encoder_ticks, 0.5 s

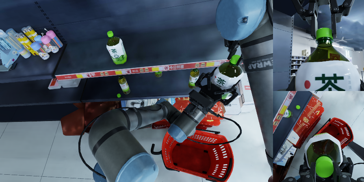R joints -54 -105 -37 -128 92 73, 498 -99 247, 0 0 -100, -60 -80 0, 30. L joints -118 -111 -117 68 91 0, 498 -99 163, 82 -42 38, -45 -89 0, 85. Camera 71 0 674, 42 35 -83, 38 -91 -19
1437,848,1632,597,3092,2876,30,711,789,720,2825,3087,2048,85

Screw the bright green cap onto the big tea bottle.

1438,851,1628,598,3092,2880,57,711,785,722,2831,3088,2047,46
